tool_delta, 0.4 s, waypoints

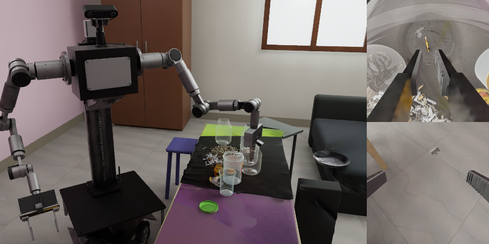R -583 908 1118, 40 64 -66, -86 1 -51, 92. L 367 777 1565, 0 100 0, -53 1 -85, 15. Base. Camera 860, 0 34 94, 100 0 0

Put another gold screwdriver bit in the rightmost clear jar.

R500500500 L499502465500500500499 B500500500
